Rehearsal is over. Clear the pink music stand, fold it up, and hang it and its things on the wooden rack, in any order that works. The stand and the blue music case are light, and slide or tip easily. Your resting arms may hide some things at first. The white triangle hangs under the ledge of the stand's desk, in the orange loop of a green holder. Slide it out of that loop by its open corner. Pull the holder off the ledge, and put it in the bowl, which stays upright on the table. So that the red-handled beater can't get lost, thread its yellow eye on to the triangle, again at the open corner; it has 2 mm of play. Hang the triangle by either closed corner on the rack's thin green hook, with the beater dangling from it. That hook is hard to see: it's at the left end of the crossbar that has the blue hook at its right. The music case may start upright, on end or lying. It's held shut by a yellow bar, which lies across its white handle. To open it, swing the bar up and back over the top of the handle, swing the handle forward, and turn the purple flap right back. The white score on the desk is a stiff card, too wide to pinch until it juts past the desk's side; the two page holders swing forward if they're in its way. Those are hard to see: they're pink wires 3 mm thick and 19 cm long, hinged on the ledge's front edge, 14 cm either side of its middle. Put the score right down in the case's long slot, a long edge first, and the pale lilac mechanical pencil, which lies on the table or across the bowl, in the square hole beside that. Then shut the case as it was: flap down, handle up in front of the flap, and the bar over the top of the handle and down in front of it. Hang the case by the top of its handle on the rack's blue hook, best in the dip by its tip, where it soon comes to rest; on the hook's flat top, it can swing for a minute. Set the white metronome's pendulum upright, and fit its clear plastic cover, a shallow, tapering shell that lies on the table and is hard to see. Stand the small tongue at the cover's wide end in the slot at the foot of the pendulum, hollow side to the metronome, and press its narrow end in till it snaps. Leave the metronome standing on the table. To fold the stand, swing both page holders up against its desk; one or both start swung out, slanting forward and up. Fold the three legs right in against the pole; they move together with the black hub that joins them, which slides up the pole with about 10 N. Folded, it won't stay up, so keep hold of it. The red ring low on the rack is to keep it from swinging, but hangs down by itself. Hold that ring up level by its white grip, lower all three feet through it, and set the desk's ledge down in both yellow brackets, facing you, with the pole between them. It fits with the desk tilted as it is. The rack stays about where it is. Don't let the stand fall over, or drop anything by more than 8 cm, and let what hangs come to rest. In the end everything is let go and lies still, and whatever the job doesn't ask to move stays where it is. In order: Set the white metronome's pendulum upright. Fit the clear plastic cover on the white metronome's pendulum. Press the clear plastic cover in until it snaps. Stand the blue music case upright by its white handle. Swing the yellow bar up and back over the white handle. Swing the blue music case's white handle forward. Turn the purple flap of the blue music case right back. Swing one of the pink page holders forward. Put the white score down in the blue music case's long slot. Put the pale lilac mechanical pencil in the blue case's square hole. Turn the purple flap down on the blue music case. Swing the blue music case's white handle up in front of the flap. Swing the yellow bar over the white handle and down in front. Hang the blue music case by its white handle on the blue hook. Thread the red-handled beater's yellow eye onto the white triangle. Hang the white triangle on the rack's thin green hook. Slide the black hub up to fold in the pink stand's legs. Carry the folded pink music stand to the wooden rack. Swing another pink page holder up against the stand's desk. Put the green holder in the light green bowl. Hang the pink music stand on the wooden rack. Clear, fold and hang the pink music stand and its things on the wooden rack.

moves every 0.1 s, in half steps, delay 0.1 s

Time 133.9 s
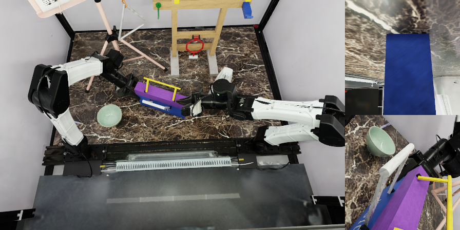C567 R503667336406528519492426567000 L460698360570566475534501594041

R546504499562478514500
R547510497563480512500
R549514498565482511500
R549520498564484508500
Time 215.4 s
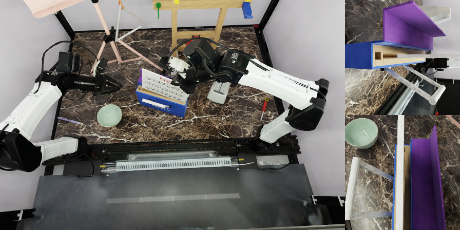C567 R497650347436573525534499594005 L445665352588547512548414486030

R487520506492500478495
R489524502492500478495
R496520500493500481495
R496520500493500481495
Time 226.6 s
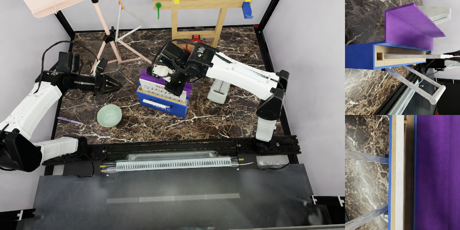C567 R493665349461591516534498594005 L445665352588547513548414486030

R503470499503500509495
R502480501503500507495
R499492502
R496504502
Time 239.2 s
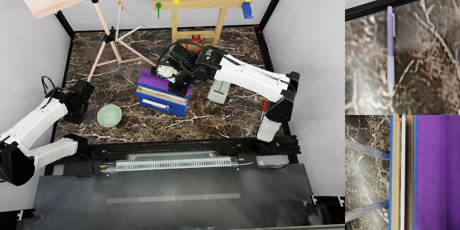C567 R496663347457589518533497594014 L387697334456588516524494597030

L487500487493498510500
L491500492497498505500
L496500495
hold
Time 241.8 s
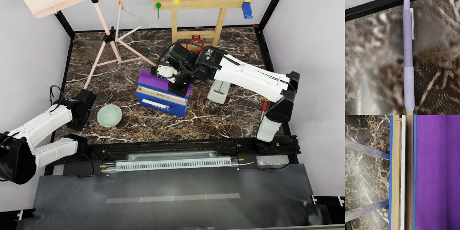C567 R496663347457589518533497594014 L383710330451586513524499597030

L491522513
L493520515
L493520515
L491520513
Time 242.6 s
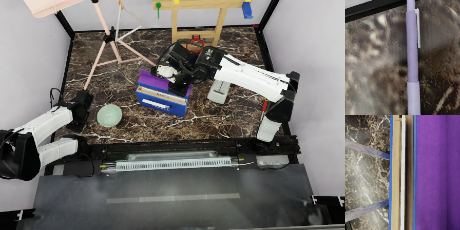C567 R496663347457589518533497594014 L379715331450586513524499597030

L501504506
L501504506
L501504503
L502504501
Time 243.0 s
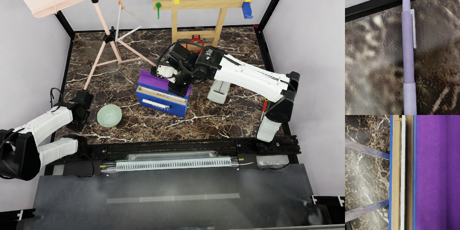C567 R496663347457589518533497594014 L379715332451586514525499597030

hold
hold
L500502500500500500470
L500500500500500500470
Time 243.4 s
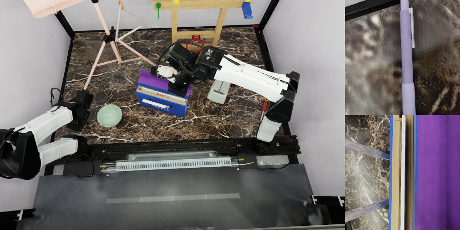C567 R496663347457589518533497594014 L380715332451586514526499597024

L499502497499500502483
L499502497497500501492
L499500497497500501492
L499500497497500501492
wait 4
L500470500
L501442498
L508416505501508498492
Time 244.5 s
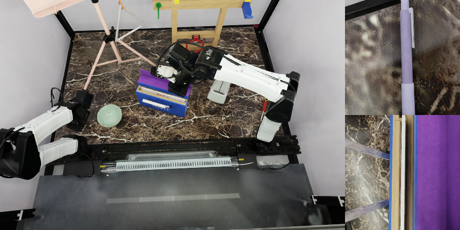C567 R496663347457589518533497594014 L380715332451586513526500597009

L517400518505516496492
L534416529505530496492
L545436534502544494492
L557452541502552494492
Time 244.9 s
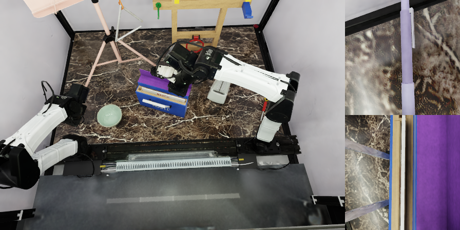C567 R496663347457589518533497594014 L382703336454587520532495595009

L559452548504554493492
L564446556512556493492
L567442558513558494492
L572440558518558495492
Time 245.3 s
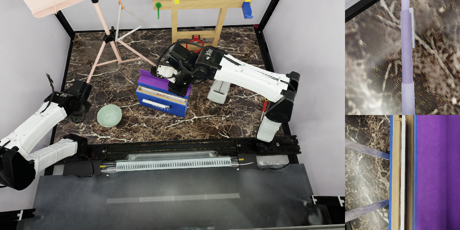C567 R496663347457589518533497594014 L390698340463588529555496584009

L574436562520558494492
L577432562524558496492
L575430560527558496492
L577426557528558497492
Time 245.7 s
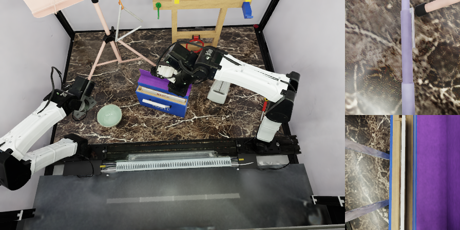C567 R496663347457589518533497594014 L399693347473587541575492565009

L580422557530558498492
L581418555532558499492
L582414553533558500492
L582412550533556500492
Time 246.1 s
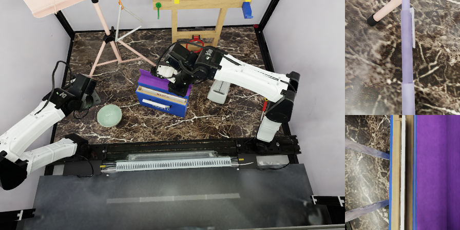C567 R496663347457589518533497594014 L408687352485584553590490542009

L581410548535556501492
R501470498506508509500 L581408545537554502492
R503440495514518516500 L577408543537552502492
R503432495514520519500 L563418536533540500492
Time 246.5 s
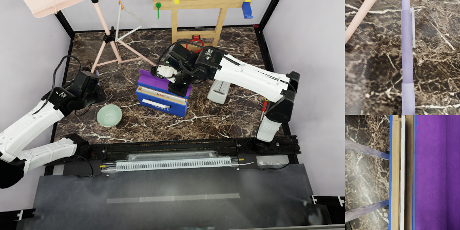C567 R496663348457588519535496594014 L417680356497578562598491516009

R507404490519526526504 L565414535535540501492
R511384490520530535500 L571410534537542502492
R513372494524536540506 L579400532540548504492
R515366495526538545500 L583392534543548504492
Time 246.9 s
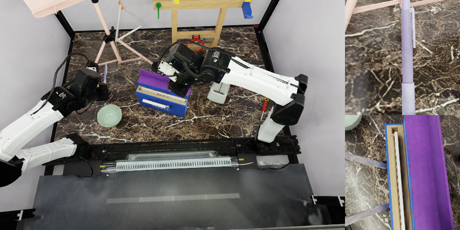C567 R496654346453583530544493590018 L424674359506573568600495496009

R516366498523540548500 L582388532546548506492
R518370502521540549500 L581386529549548505492
R517376506518540550505 L582382527551546506492
R517380506517538551505 L581378526552544505492
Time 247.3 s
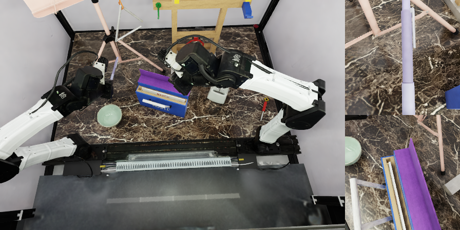C567 R497637345443568546558494581021 L434666361518564575596505473009

R515382510513538554505 L582370524554542504492
R515380510511538557500 L581366522557540504492
R517386514505538558500 L581360519560536503492
R516390513503536559500 L580356516562534504492
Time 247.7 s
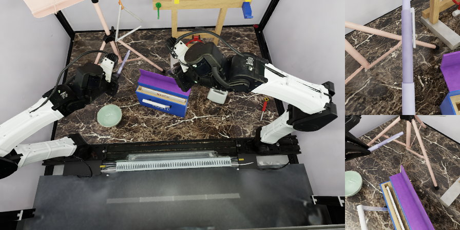C567 R497625345439553558570502571026 L444656363530553579587518455009

R517390514501534560500 L575350513564530504492
R518388512500532562500 L572344511565528502492
R521386511498532565500 L568340508567524500492
R520406506498524551500 L549364508554516494492
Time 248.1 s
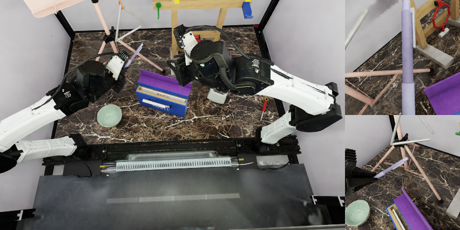C567 R497615347438540567577518561026 L455645364541538583576536446009

R523408505497524553500 L547362504555514493492
R523408505496522554500 L549358498556514494492
R526396505494524561500 L559342493564516494492
R525408502495518552500 L548358493553512489492
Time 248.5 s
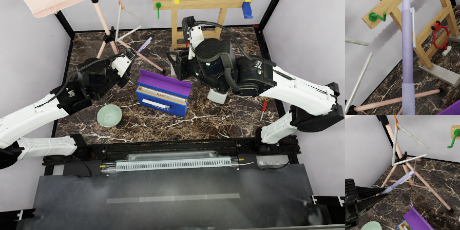C567 R497608348439530573578533552026 L462635365547525585568551448009

R528406501496518554500 L543354489555508488492
R529402502494518558500 L541348488557506489492
R531408501496518554500 L539350487555506488492
R529416500496514547500 L531362485547506485492
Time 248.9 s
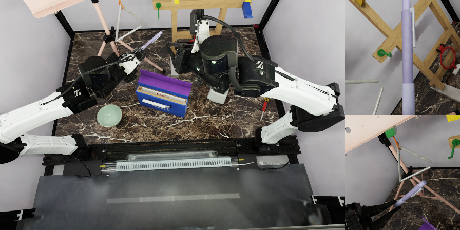C567 R498601349440521577575549545026 L471625364552510585561565455009

R530426498497512541500 L514380485540502483492
R528434497497508534500 L507392485534502481492
R528440497499508531500 L504400486529500481492
R527442496499506528500 L505406484525502480492
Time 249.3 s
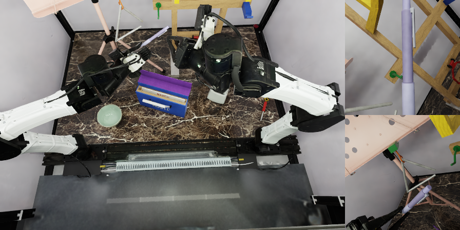C567 R498597350441515580570559541026 L475618364554500584559572463009

R527444496500506526500 L505408484523502479492
R526446493498504525500 L504408483523502479492
R526446493499504523500 L503410485521502478492
R524450492500504522500 L500416486519502479492
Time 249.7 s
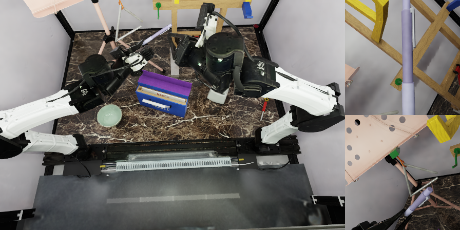C567 R499595350442512581568563539026 L477615363554495584558574467009

R523454494500502519500 L494422487516502479492
R523458494501502517500 L493426486513502480492
R523460494500502514500 L493430486511502479492
R523460494500502514500 L493430486511502479492
